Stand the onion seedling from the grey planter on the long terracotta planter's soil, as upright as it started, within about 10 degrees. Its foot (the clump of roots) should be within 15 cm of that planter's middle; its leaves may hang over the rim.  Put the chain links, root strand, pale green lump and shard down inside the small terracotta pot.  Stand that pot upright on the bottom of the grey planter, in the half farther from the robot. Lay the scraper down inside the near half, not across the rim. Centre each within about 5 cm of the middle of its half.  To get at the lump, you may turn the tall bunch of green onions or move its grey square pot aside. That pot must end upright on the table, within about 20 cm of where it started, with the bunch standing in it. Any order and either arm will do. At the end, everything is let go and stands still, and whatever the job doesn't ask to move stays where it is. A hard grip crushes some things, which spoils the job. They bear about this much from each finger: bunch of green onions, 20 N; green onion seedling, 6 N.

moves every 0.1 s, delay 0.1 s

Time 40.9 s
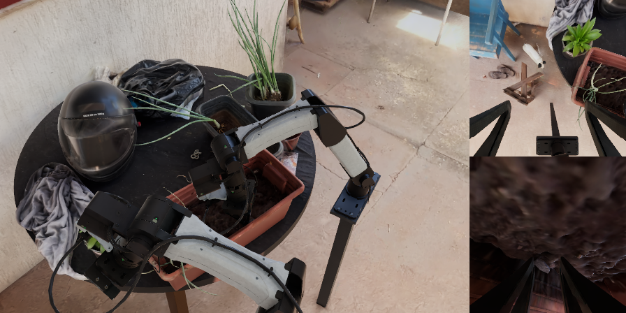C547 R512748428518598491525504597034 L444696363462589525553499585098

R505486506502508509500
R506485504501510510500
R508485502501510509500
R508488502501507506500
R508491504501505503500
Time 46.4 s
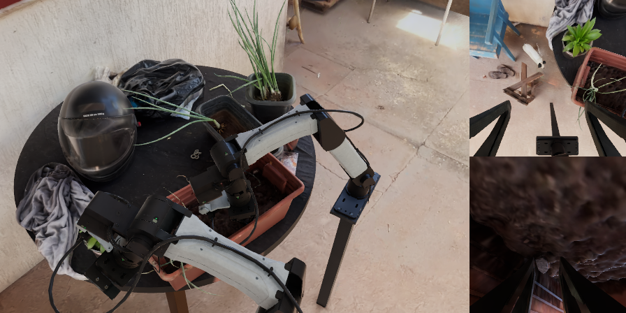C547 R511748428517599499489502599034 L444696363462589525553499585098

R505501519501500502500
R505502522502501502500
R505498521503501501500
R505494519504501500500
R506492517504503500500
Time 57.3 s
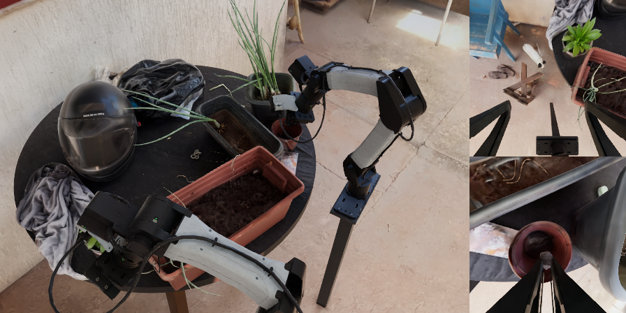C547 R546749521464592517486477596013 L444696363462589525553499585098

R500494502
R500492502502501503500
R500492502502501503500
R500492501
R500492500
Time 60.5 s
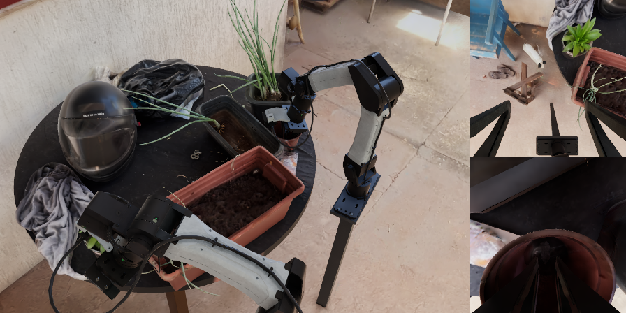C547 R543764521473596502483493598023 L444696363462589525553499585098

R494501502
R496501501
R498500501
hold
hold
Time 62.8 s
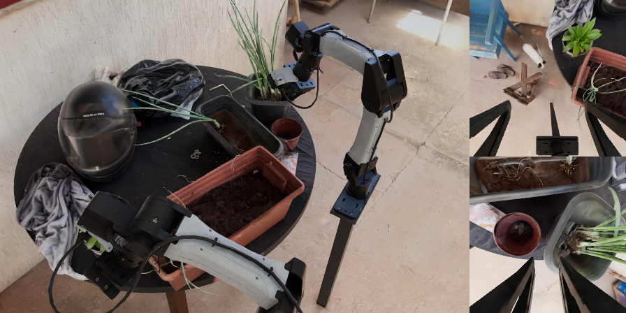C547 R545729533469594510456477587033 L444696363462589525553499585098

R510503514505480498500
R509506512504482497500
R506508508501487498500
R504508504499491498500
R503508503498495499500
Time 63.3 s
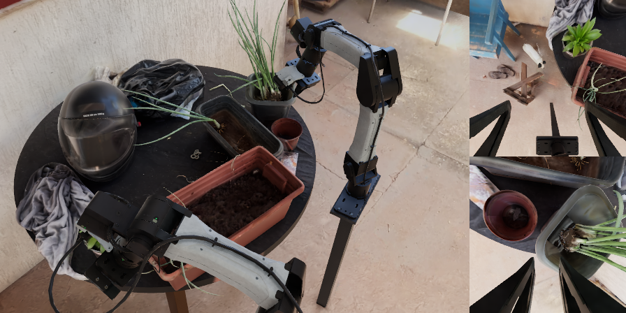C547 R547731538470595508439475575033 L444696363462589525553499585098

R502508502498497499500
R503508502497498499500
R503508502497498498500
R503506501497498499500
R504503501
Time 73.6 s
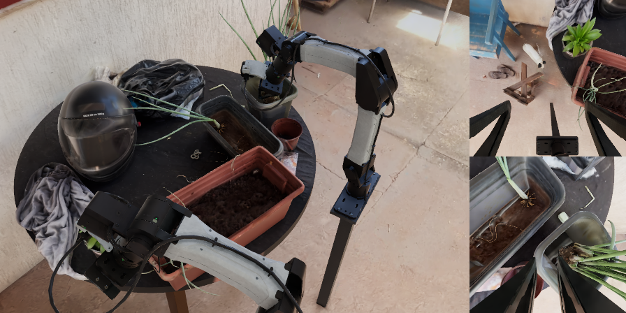C547 R523729534460588525509477597029 L444696363462589525553499585098

R490511487502471503500
R486513487502471504500
R483515486502471504500
R476519486501471504500
R471524486501471503500
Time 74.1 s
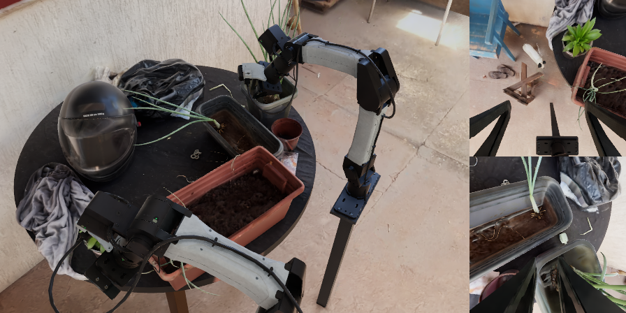C547 R515726533446582518480466592029 L444696363462589525553499585098

R465534487500472502500
R461539488499474501500
R470532487498481500500
R471531490497487500500
R468530494498491501500
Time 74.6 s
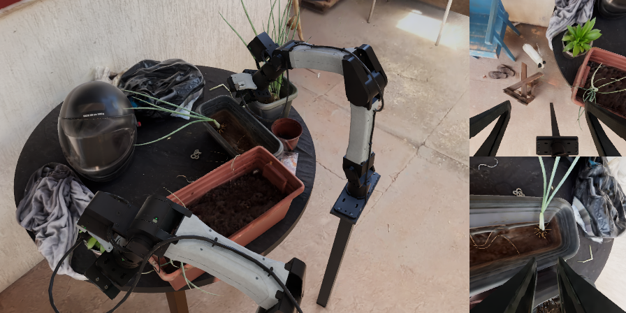C547 R503734532440580508460462583029 L444696363462589525553499585098

R466535495497493500500
R472539493495495497500
R477535494494496497500
R481530495495497497500
R485525496495498498500
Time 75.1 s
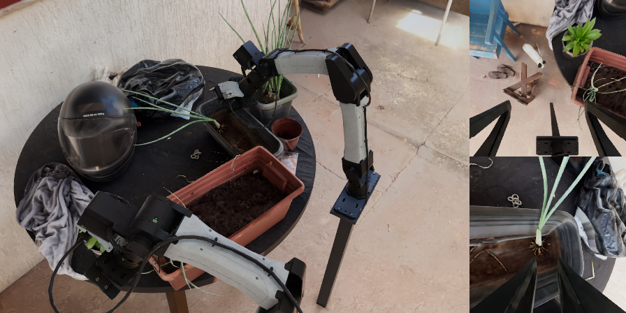C547 R493741532439579505455461580029 L444696363462589525553499585098

R488525494495498497500
R489524494495498497500
R490525494495498497500
R491525494495498497500
R491525494495499496500
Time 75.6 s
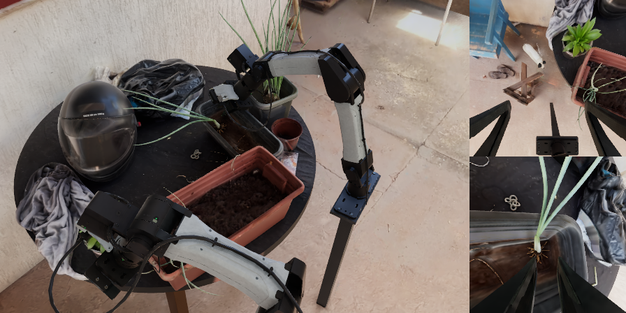C547 R490745532440580503453462580029 L444696363462589525553499585098

R491525494495499497500
R492524494495499497500
R495523495495499497500
R496520495495499497500
R496519494496499497500
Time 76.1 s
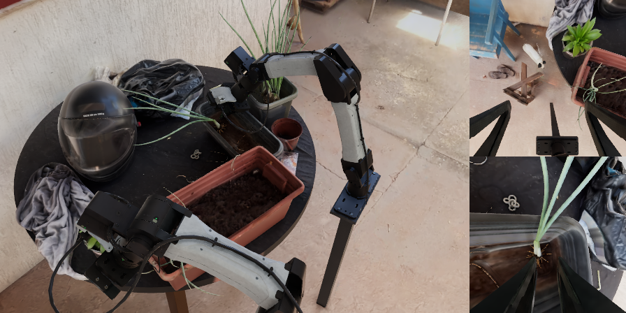C547 R488747532441580502453463580029 L444696363462589525553499585098

R497518494496499497500
R497519494495499497500
R498516494496499497500
R499509496497499499500
R499502497
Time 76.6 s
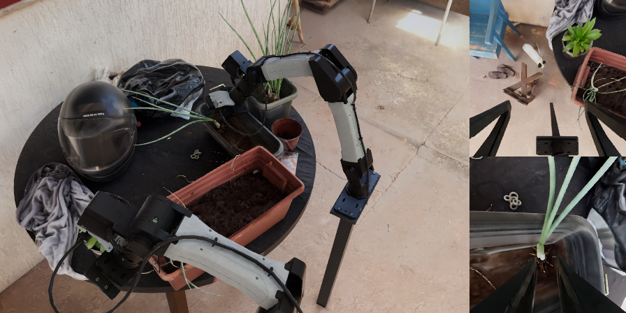C547 R488752531443582499451467581029 L444696363462589525553499585098

R499500498
hold
hold
hold
hold
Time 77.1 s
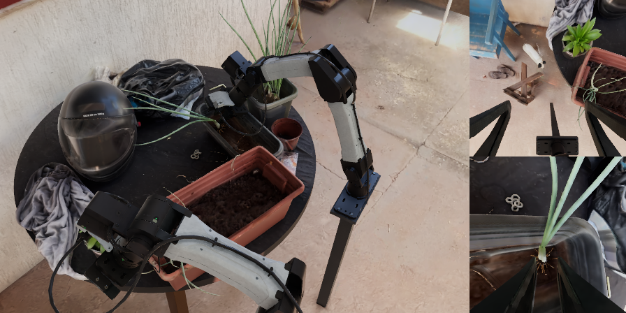C547 R487752530442582498451467581029 L444696363462589525553499585098

R499506498
R498510497499499498500
R496514496
R495515496499499498500
R494512498499499498500
R493510500
R494505502
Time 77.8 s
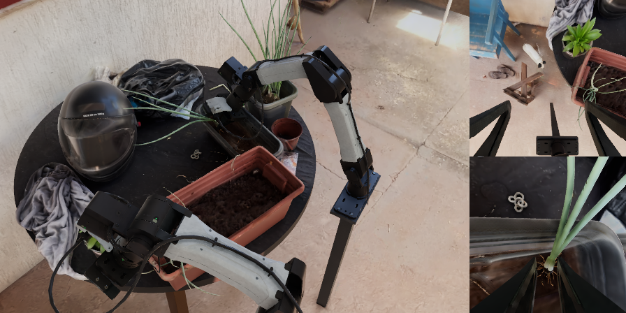C547 R485757529445583495449471581029 L444696363462589525553499585098

R497502501
R498499502501500500483
R498498502501500501483
R499499502501500500491
hold
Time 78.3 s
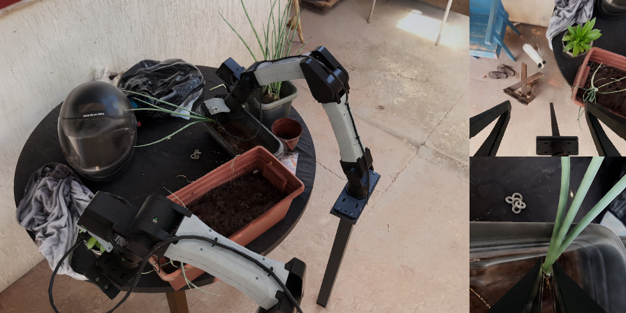C547 R485758529445583495448471581013 L444696363462589525553499585098

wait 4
R501496501501500501500
R501490502502500502500
R505481504503501503500
R508472507504502505500
R508458508506502507500
R508445506508502510500
R508435506510502512500
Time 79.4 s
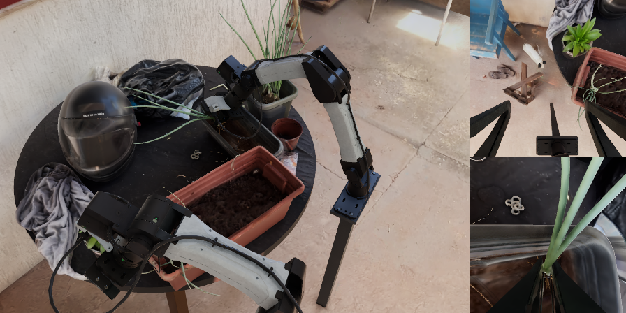C547 R484753529443582496449468580012 L444696363462589525553499585098

R509434504510502512500
R509443503509502511500
R509452503508502509500
R509468503505502506500
R509479503504502504500
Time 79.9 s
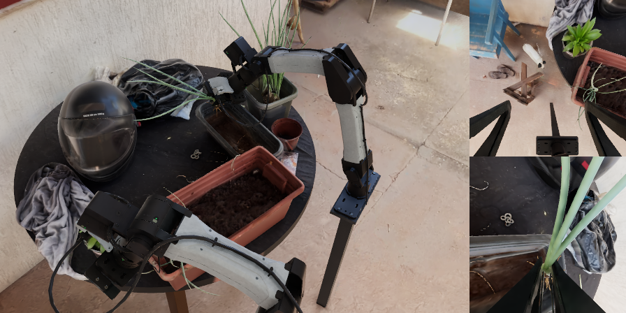C547 R484732530432573505455453576012 L444696363462589525553499585098

R508485504503502503500
R508486504503502502500
R509486503502502502500
R508486504503502502500
R508488503502502502500
R506495501
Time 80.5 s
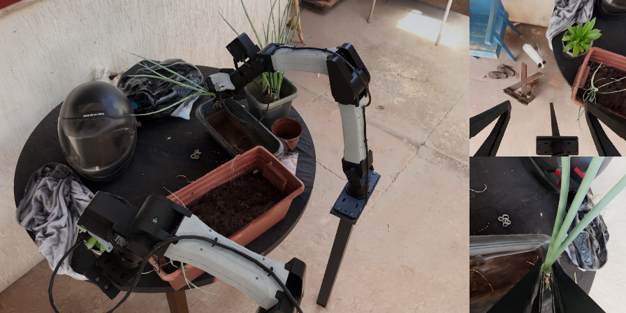C547 R485729531430571507457451576012 L444696363462589525553499585098

R504502500
R502505500
R501504500
R500502500
R500502500
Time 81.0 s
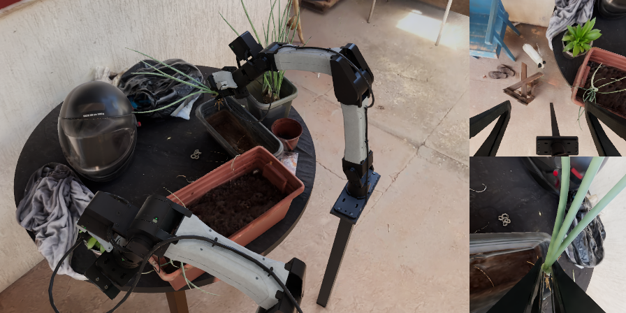C547 R486728531430571508458450576012 L444696363462589525553499585098

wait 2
R500499495
R501498490
R502492478499501500500
R503485468498502500500
R501479458498502501500
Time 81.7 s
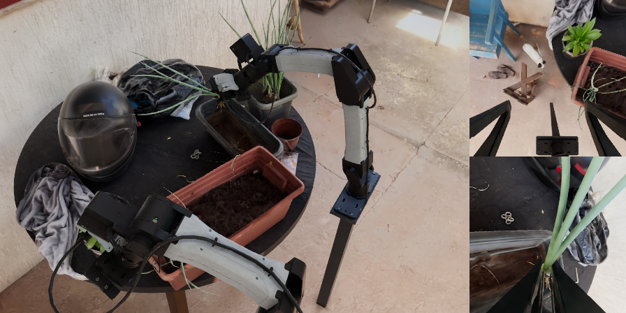C547 R488728527431572508458452577012 L444696363462589525553499585098

R503479455497503501500
R504484458496504499500
R505489458496505499500
R505491458496505499500
R507491456496505498500
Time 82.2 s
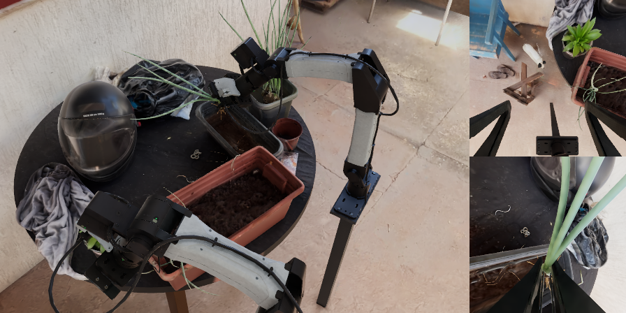C547 R489721511430571508460453579012 L444696363462589525553499585098

R505493470497505498500
R505494471496506499500
R506496467495507498500
R507496457494507498500
R504495469496506499500
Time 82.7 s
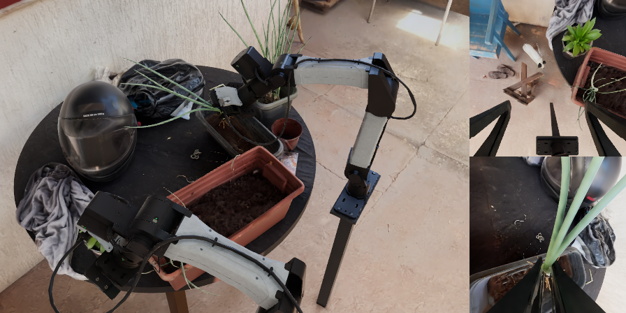C547 R491718494432573507463458583012 L444696363462589525553499585098

R505496471496507499500
R507498468496508498500
R507498458495507498500
R506497470496507499500
R506499472496508499500
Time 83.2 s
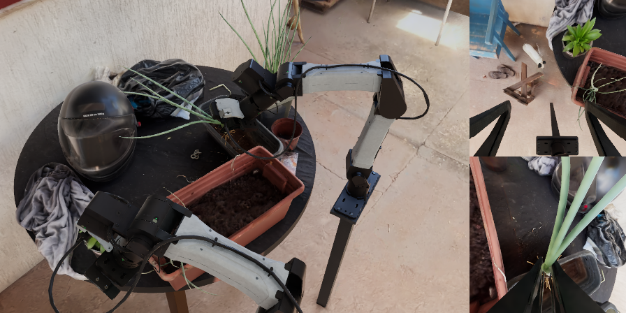C547 R492716479433574506467463587012 L444696363462589525553499585098

R507501469496508498500
R507502459495508498500
R506500472496507499500
R505501473497508499500
R506503470498507499500
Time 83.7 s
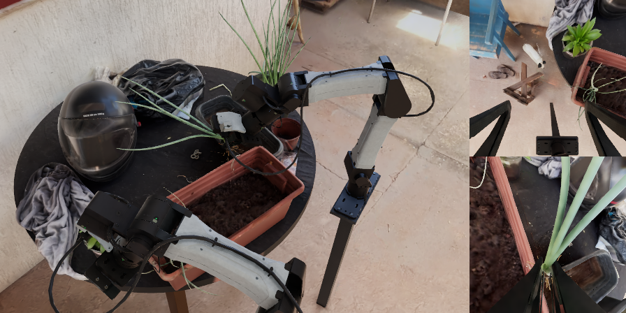C547 R495717466435576506472468590012 L444696363462589525553499585098

R506505460497506500500
R504504473498506500500
R505509475498507499500
R505514471498507498500
R506518463498506497500
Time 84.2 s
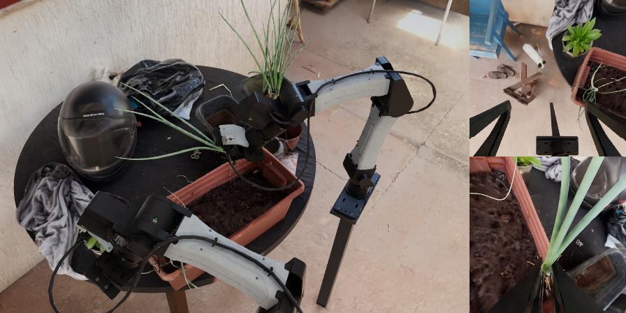C547 R497717451434575505475472593012 L444696363462589525553499585098

R505527464499506495500
R504534470501507493500
R502530480502506494500
R501530489504504493500
R501529495505503492500
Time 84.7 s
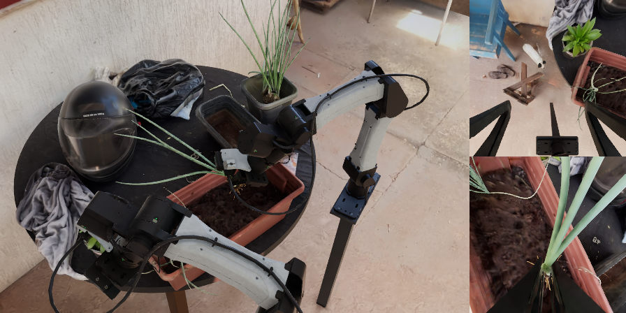C547 R498725440438578506478475594012 L444696363462589525553499585098

R501530495506501492500
R502526495505500493500
R502523496505500494500
R501521497504500495500
R501521497504500495500
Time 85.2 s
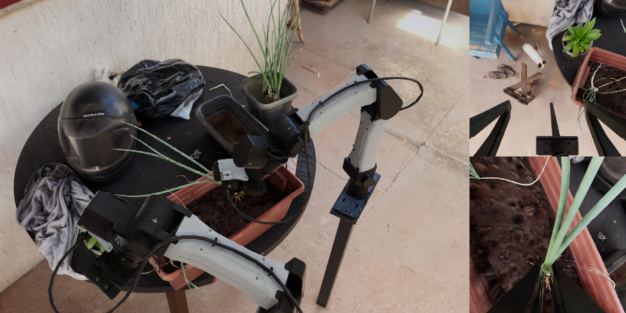C547 R499732439443582509477474594012 L444696363462589525553499585098

R501519497504500495500
R500518496504499497500
R500518496503499497500
R500519497503499497500
R500516497503499497500
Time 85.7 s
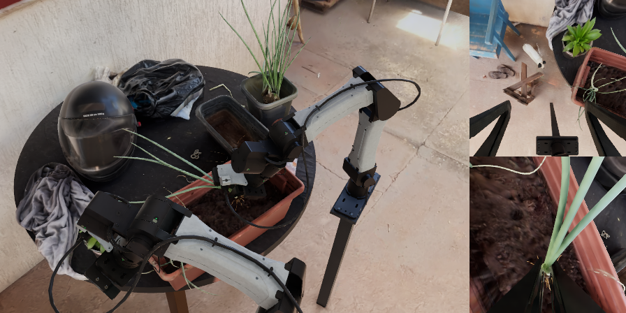C547 R499736439444583510477473593012 L444696363462589525553499585098

R500514497503499497500
R500512497503499498500
R500511497503499498500
R501511497503499497500
R500510497503499498500
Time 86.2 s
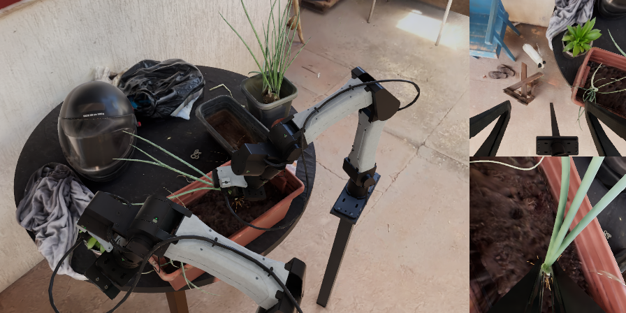C547 R499737439445583510476473593012 L444696363462589525553499585098

R500508497503500498500
R500504499
hold
hold
hold
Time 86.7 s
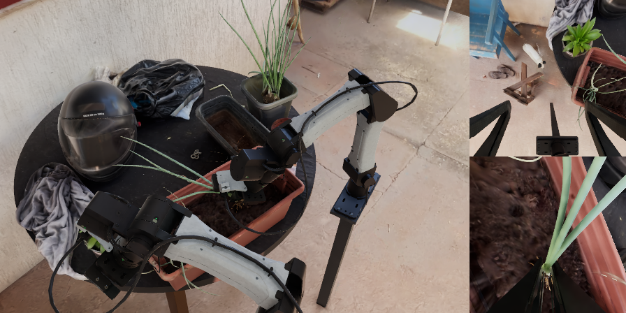C547 R499739438446583512476471593012 L444696363462589525553499585098

hold
hold
R500500498499499500523
R500499498499499500523
R500498499499499500511
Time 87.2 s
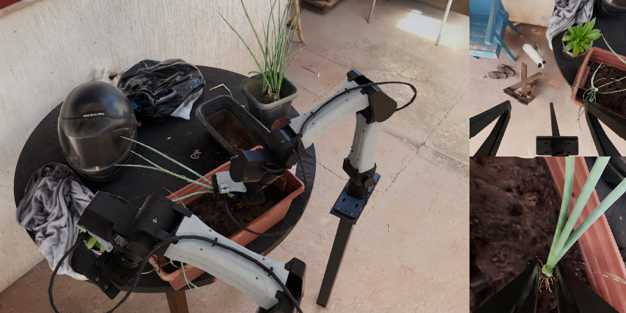C547 R499740439446583513476470592034 L444696363462589525553499585098

R500497499
R500496498
R500496499
R502491499498499502500
R505486500498499504500
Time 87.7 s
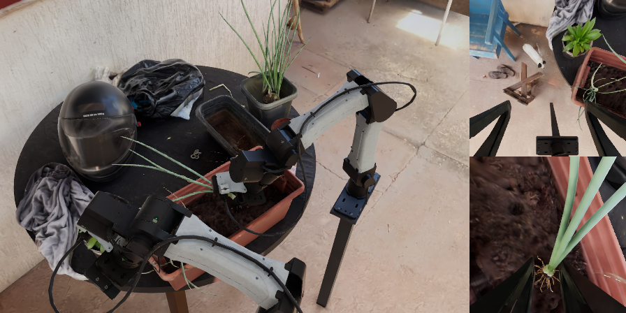C547 R499740438447584512475471593034 L444696363462589525553499585098

R508480500497499506500
R512475501497499507500
R516476503497499507500
R517480505498499505500
R522484510500501499500
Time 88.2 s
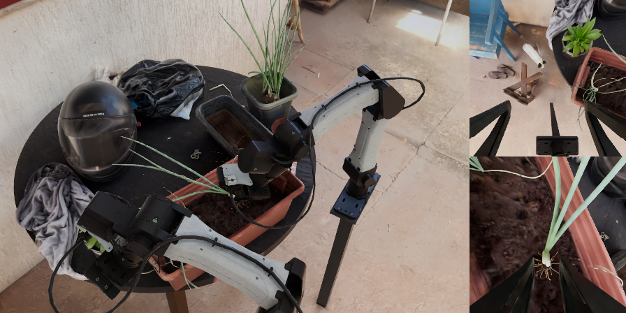C547 R502732438440580508476473593034 L444696363462589525553499585098

R526485515503502494500
R528482520503504491500
R524473521502505493500
R519471520500505497500
R516478526499505500500
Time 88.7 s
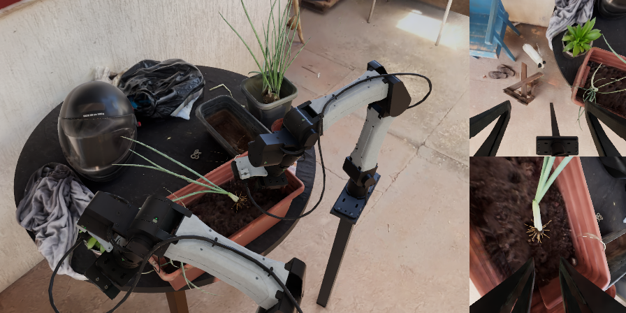C547 R516728445457589516472470591034 L444696363462589525553499585098

R517485533499505500500
R521491538500504499500
R518496527
R519504528
R520509533501499498500
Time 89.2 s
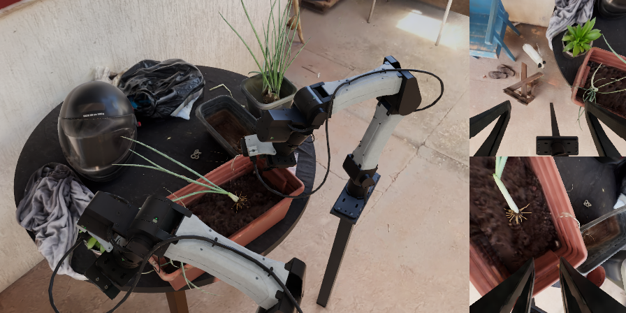C547 R521724456458589518478471593034 L444696363462589525553499585098

R523510540
R515505527
R515506526501496499500
R516510530501496499500
R520513537502497498500
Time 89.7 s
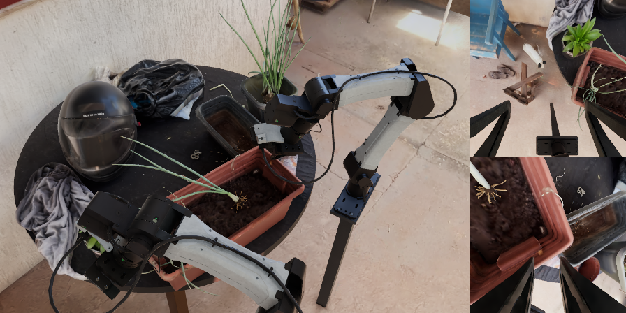C547 R529727471460590519480471594034 L444696363462589525553499585098

R515508525501496499500
R514510524501495499500
R515513528500496499500
R520515534501496499500
R514511522501495499500
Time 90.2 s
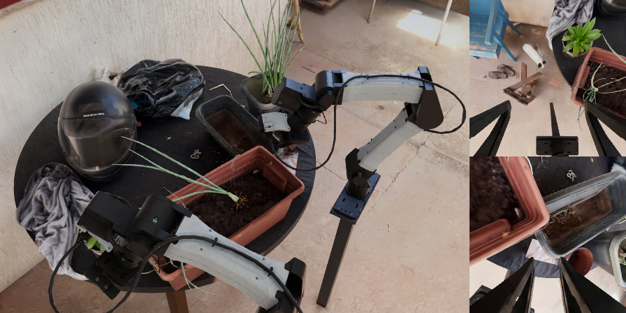C547 R535729484461590521482470594034 L444696363462589525553499585098

R514513521501494498500
R514516526501495497500
R518520532502497495500
R513515520501495496500
R512520519502496494500
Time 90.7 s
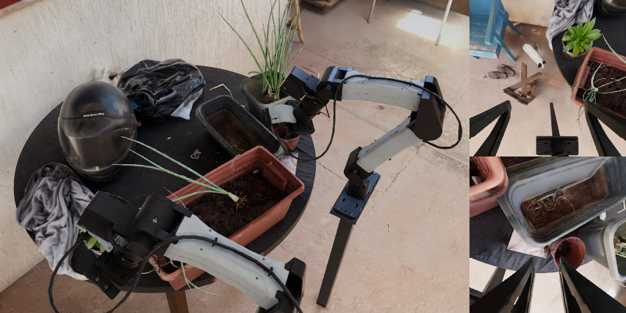C547 R541734497464591523481469593034 L444696363462589525553499585098

R511525521502497492500
R514529523502499490500
R512523515502499492500
R510520512502499492500
R509520512501500492500
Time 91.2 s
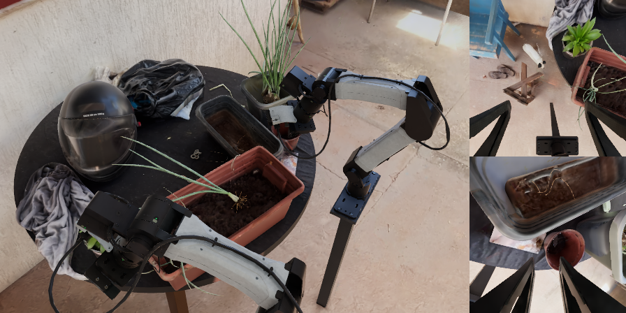C547 R543740503470592524478469592034 L444696363462589525553499585098

R510521513501502492500
R511520511501502492500
R510514508501501494500
R509513507500501495500
R508514506499501495500
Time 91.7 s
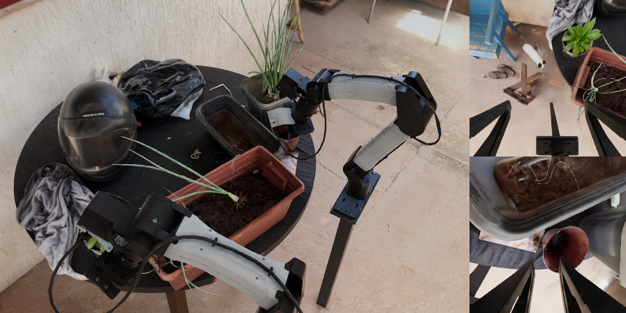C547 R545745507477594524477470593034 L444696363462589525553499585098

R507516505498502494500
R507516505498502494500
R507514505498502494500
R506510505500502496500
R506507505500501497500
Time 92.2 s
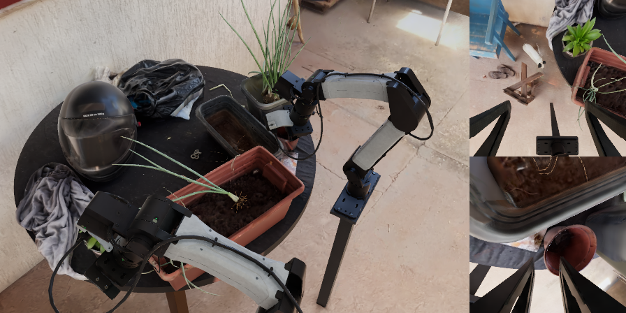C547 R546749508483596521476475594034 L444696363462589525553499585098

R505504504
R505504504
R504504504
R504504504
R504504503
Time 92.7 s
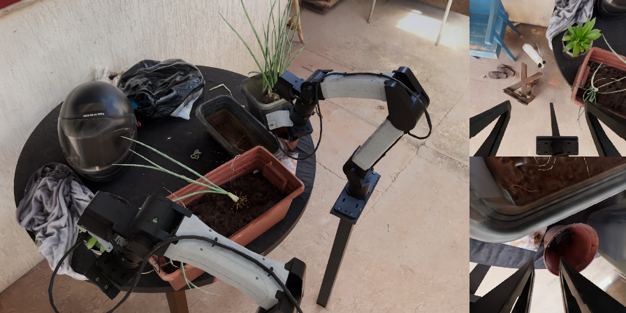C547 R546750509483596521477475594034 L444696363462589525553499585098

R503503501
R503503500
R502503499
R502502499
hold
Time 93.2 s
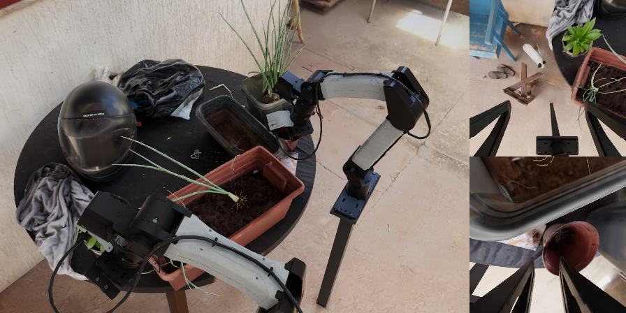C547 R547750509484596521476475594034 L444696363462589525553499585098

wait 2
R500504501499501499500
R500508503498501498500
R501513503497501496500
R501513502497500496500
R500512502497500496500
